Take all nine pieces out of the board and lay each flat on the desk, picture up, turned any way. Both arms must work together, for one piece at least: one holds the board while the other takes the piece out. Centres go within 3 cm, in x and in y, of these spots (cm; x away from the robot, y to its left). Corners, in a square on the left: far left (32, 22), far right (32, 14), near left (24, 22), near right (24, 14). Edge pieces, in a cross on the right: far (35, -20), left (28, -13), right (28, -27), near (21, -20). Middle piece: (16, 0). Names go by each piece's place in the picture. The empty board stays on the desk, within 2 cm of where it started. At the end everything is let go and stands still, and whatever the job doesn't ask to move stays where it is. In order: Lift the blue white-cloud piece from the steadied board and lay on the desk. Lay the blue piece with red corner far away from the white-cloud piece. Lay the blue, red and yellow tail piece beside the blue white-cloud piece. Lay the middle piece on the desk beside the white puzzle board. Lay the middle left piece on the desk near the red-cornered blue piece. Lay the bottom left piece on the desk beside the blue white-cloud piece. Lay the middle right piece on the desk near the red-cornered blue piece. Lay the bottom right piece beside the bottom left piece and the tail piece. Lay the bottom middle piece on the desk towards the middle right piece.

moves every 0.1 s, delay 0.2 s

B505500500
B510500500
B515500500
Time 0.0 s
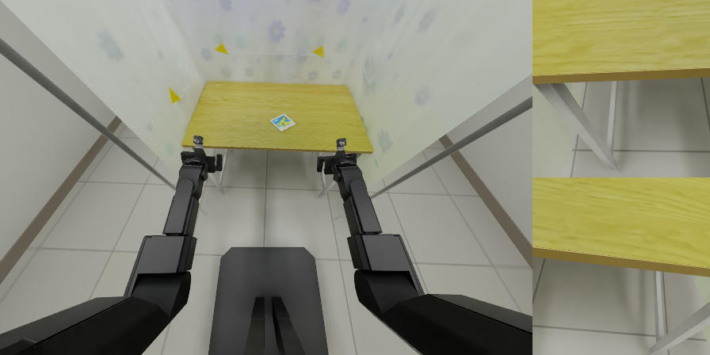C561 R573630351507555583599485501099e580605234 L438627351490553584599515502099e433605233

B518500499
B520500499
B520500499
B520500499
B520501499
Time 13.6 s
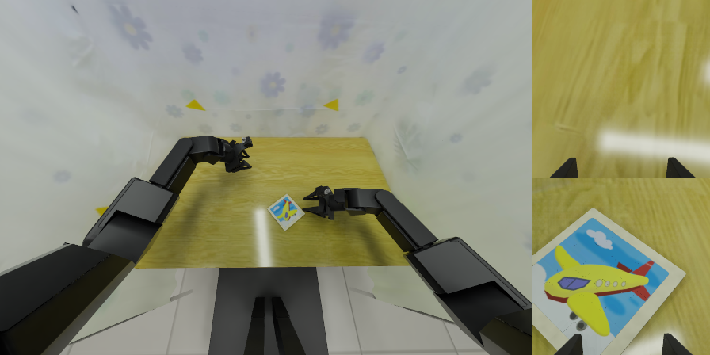C560 R535635297422561512515500599040e613587231 L485623337562576520517511402045e414586267

R503503499 L521504486497518503500
R504502502 L520505485498518504500
R504502502 L518505485498517504500
R504502502 L517505482498518504500
R504501502 L517506482499518504500e507483524
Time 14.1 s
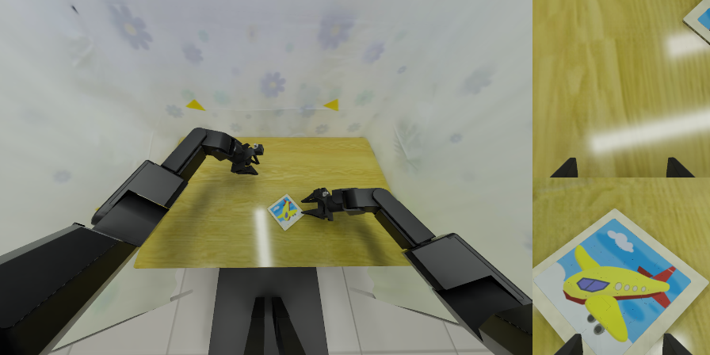C560 R534635295421561509512500599040e613587233 L494624329561579497484508402045e417581277

R502501501 L517505481499518504500e506480525
L510507479500519507500
L511507478500518505500
L516508474499518504500e513487518
L517505473500518504500e512484520
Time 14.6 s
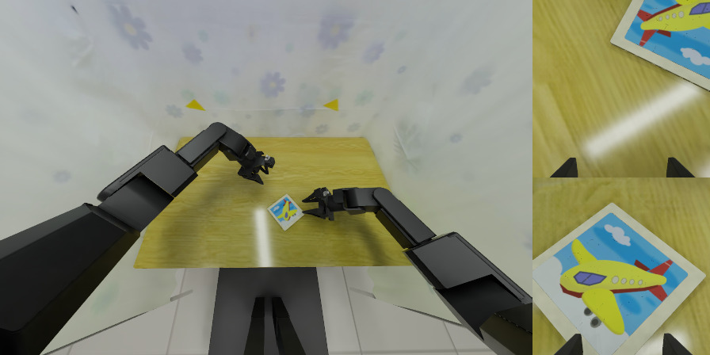C560 R535636296422562509512500599040e613586233 L500626319551583479455505411045e421575286

L508505476502519506500
L509501483501512502500
L511501483501510500500
L508502483501510501500e504484514
L508502482501510502500e504480517
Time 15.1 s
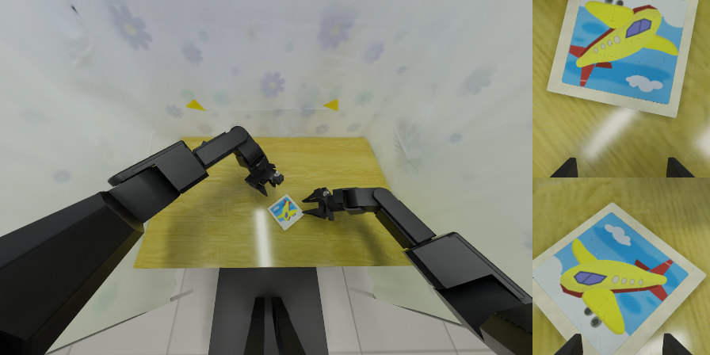C560 R535636296422562509512500599040e613586233 L505630309539586467434501425045e427571292

L499502489503510504500
L501501492502506501500
L502502492501504501500e502487510
L502501492500504501500e503483513
L497500495502506503500
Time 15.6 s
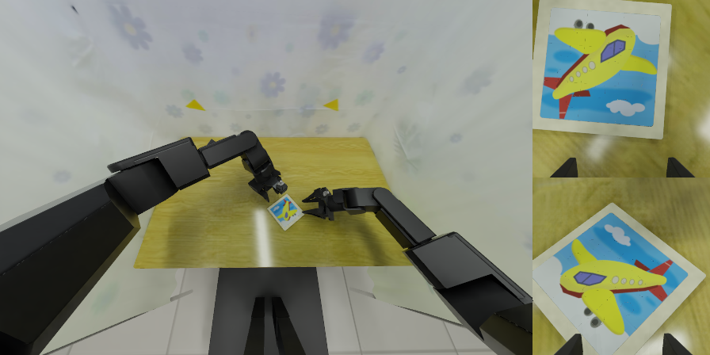C560 R535636296422562509512500599040e613586233 L508631303534587464426501433045e429566296

L499501495502505501500
L501502490501506501500e505489508
L502501491500504501500e505486510
L498499497501504501500
hold
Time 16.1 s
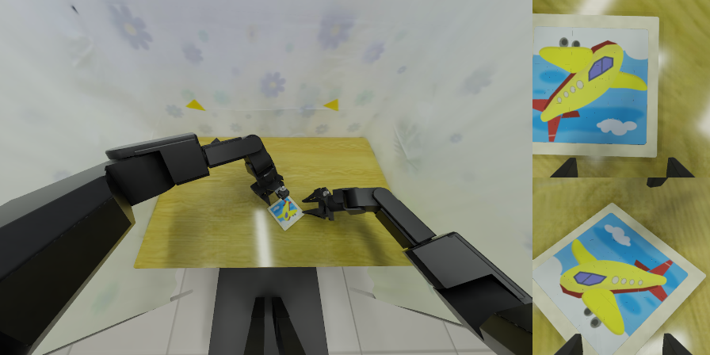C560 R535636296422562509512500599040e613586233 L508632300530588462422500438045e431561300

L500501498
hold
hold
hold
hold
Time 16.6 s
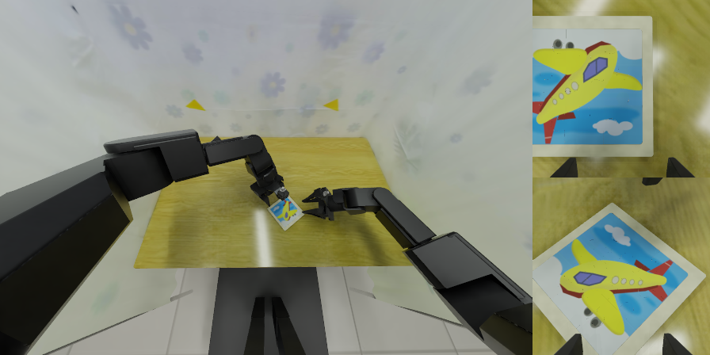C560 R535636296422562509512500599040e613586233 L508632299529588462421500439045e431559301

hold
hold
R498501505500497500466 L502505499
R495503511500495499466 L503510498501500499500
R491505524501491499480 L503518496501499498500
R486505526501489501500 L502523494501499498500
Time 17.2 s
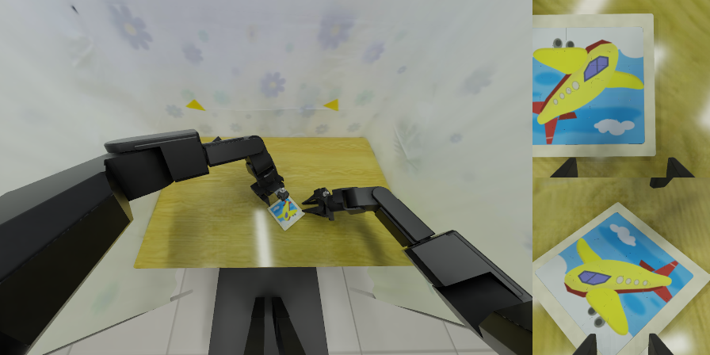C560 R536637297423563506508501600005e612586237 L509633300530588464420502440045e432560301

R487504521500494501506 L500519490e502506497
R490505514499495500506 L499512492e502502500
R491508509499493500505 L499508497
R489506512499494500505e493491531 L499506501
R490501514500495500504e495489529 L499506500
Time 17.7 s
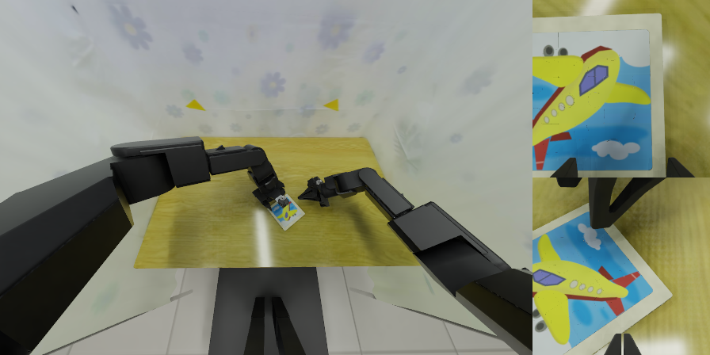C560 R532639306422563494493500600001e609584252 L510639297532588465420505440045e433561301

R496501506500496500500 L498506501
R498506502499498499504 L499507500
R495507500499498500505 L499508499
R494506501500498500505 L499507500
R492502501 L498509498
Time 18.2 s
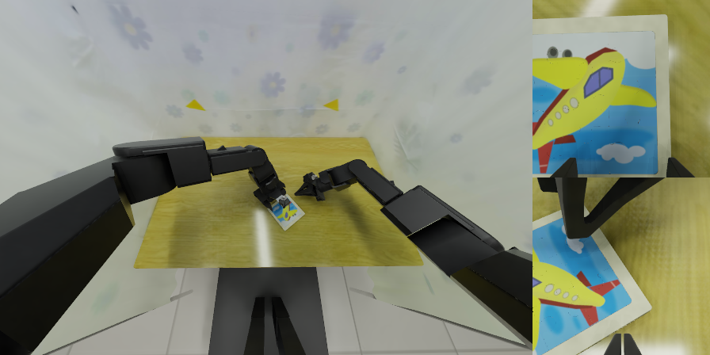C560 R530640310423563490487500599001e607582261 L511639297532588465420506440045e433562301

R493503499 L499510497
R493505497e499498504 L498509497
R493506496e499498504 L498507498
R496503496 L497505499
L497505499
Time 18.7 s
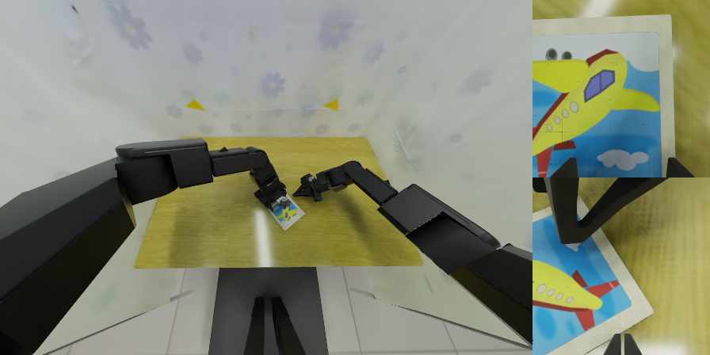C560 R528642309423563489486499599001e606581263 L512641297532588465420506440045e434562300

L498505499
L498505499
L498504499
L499502499
hold
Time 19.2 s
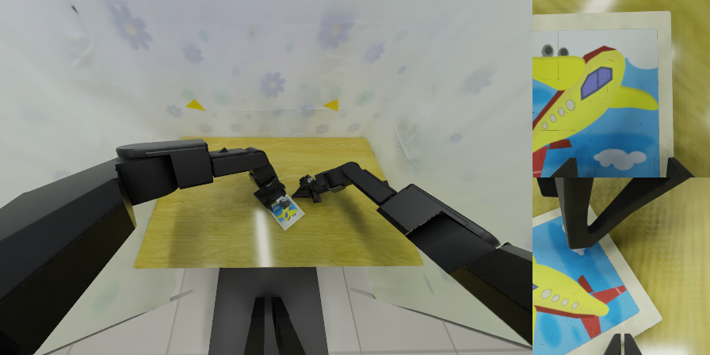C560 R528643309423563489485500599001e606581263 L511642297532588465420505440045e434563300

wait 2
R498502499 L501502499
R496503498 L501504498500500499500
R495505496499501500500 L502506497
R493506495 L500507496
R493506495 L501507496
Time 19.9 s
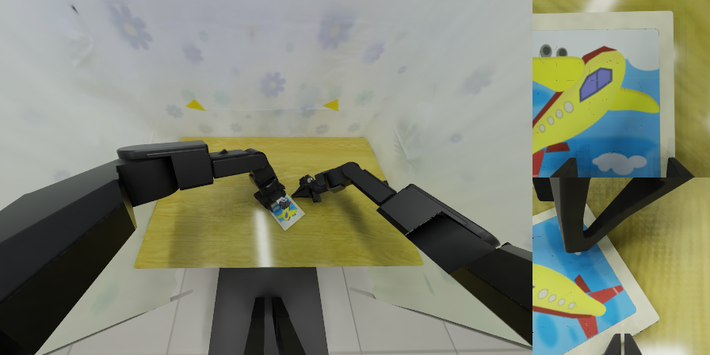C560 R528643309423563490486499599001e606581263 L511643297533588465421505439045e434563300

R494507494 L501506497
R497507493 L501505498
R497505493 L500505499
R496504493 L499503500
R496504493 L500503499
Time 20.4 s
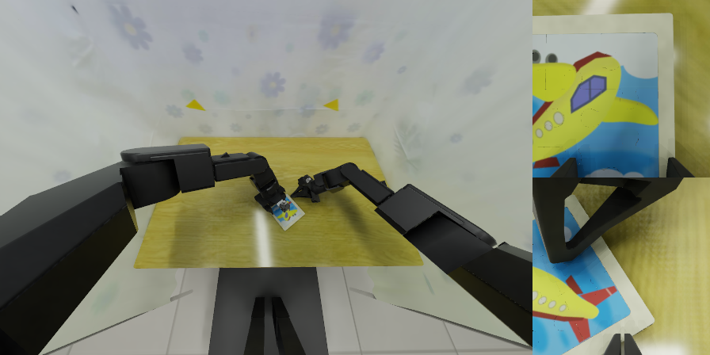C560 R527644310423563491487499599001e605582263 L512645295533587465421505439045e435565299

R496504493 L500503499
R497503495 L500503499
R499502498 L499503499
R499501498 L499503499
R499501499 L499503499
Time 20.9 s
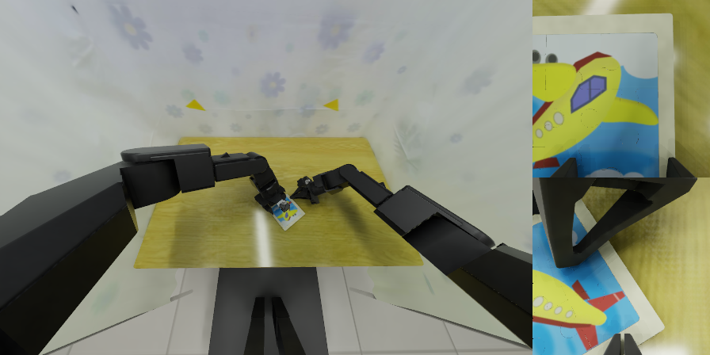C560 R526645309423563490487499599001e605582263 L512645295533587464421505439045e435565299

R499501499 L499503499
L499502499
L499503499
L499502499
L499503499
L499503499
R502505496499500499500 L500502500501500500500
R504510493498500497500 L501502501
R507515490497500496500 L502502502
R509519488497500495500 L504501503
R512523485496499493500 L505501505
R514526483495500492500 L506500506502500499500
R514527483495500492500 L506500506
R514527483495500493500 L507500507
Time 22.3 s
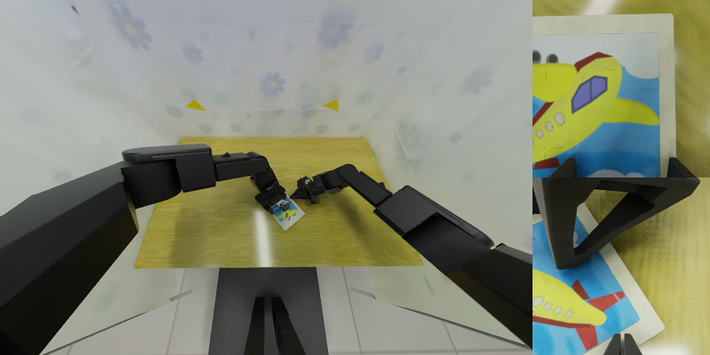C561 R528647307423563490486499599001e606584261 L514647294533587464421505439046e437566297

R514527482495500493500 L508500508
R514527482495500493500 L508500509503499499500
R514526483495500493500 L508500509503499499500
R514527482495500493500 L507500509503499498500
R514526483495500493500 L507500510503499498500
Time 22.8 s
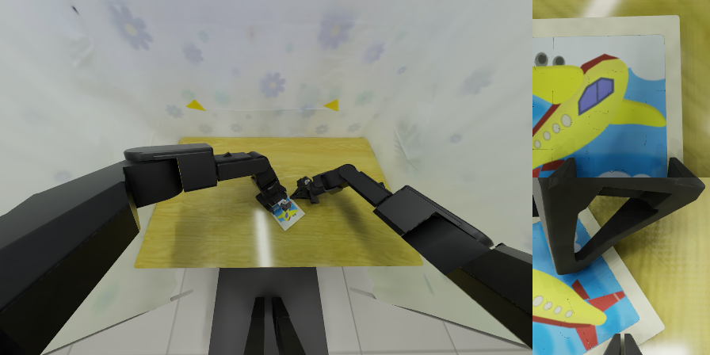C561 R528647307423563489486499599001e606584261 L515647294533587464421505439046e438566297

R514527482495500493500 L507500510503499499500
R514527482495500493500 L505499509
R514527482495500493500 L506498509
R514526482495500493500 L507498509
R514526482495500493500 L508498509
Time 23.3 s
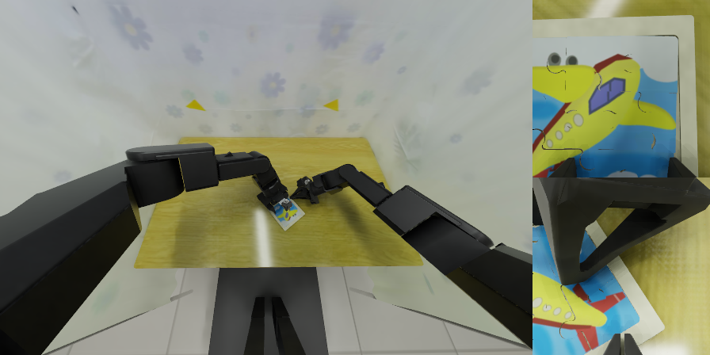C561 R528647307423563489486499599001e606584261 L516647295535587465421507439046e439566298

R514526482495500493500 L508498510
R514526482495500493500 L506498509
R514526482495500493500 L506498509
R514526483495500493500 L506497509
R514526482495500493500 L506498509
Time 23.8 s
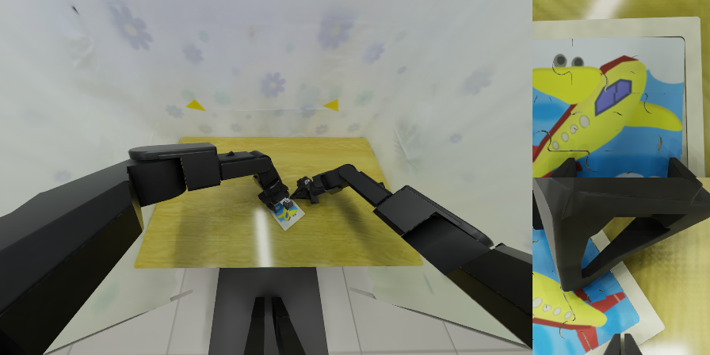C561 R528647307423563489486499599002e606584261 L517647295534587464421506439046e440566298

R514527482495500493500 L505498509503499499500
R514526482495500493500 L504498508
R514526482495500493500 L502498506
R514526482495500493500 L502498506
R514526482495500493500 L501495503
R514526482495500493500 L500491501
R514526482495500493500 L493488500500500500500
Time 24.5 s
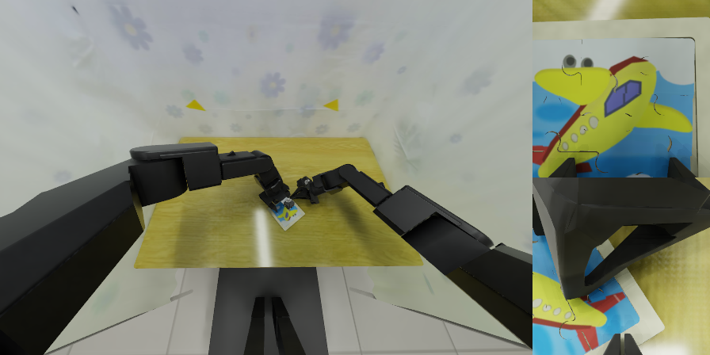C561 R528647307423563489486499599002e606584261 L518647296535587466421507439046e441566298

R514526482495500493500 L489486501
R515526482495500493500 L488487503500500499500
R515526482495500493500 L492487503499500499500
R515527482495500493500 L497488505
R515526482495500493500 L498491506
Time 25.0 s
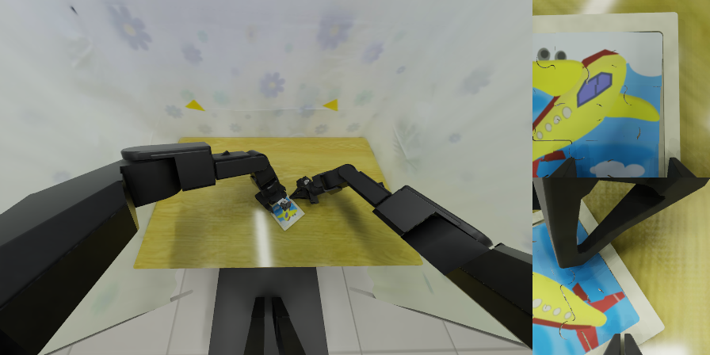C561 R527647307423563490486499599002e606584261 L513646294532588465421504439046e437565297

R515527482495500493500 L496493503501500499500
R516527482495500493500 L497495502
R516527482495500493500 L502497502
R516527482495500493500 L504498501
R516527482495500493500 L503499501
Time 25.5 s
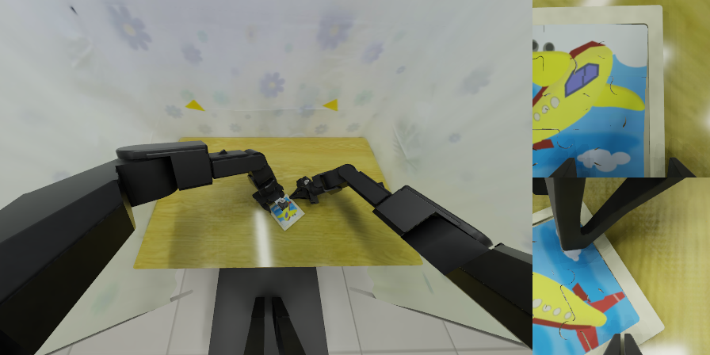C561 R527647307423563490486499599002e606584261 L511645294531588464421503439046e436565297

R516527482495500492500 L502499501
R516527482495500492500 L503498500
R516526482495500493500 L503498500
R516527482495500493500 L503498500
R516527482495500493500 L503498500
R516527482495500492500 L503497501
R516527482495500492500 L502498500
R516526482495500493500 L501499501
R516527482495500493500
R516527482495500492500 L501498500
